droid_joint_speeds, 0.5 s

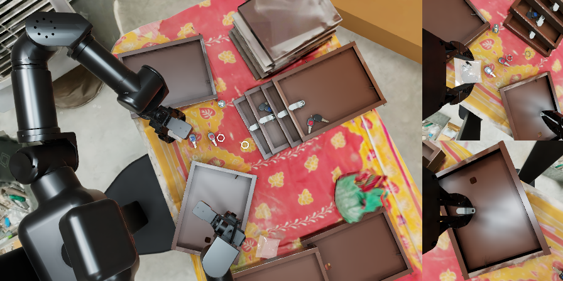R joints -45 -58 80 -136 35 53 82, 291 -182 19, -1 0 -100, 91 42 -1, 18. L joints 65 115 45 -134 90 49 13, 305 201 60, 14 -23 -96, -87 -50 -1, 67. Camera 340 6 1229, 5 8 -100, 86 -51 0

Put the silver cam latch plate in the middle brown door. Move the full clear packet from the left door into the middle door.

[0.02, -0.15, -0.14, -0.05, -0.24, -0.21, -0.12, 0.67, 0.33, 0.63, 0.25, 0.02, 0.86, -0.44, 0.88, 0.75]
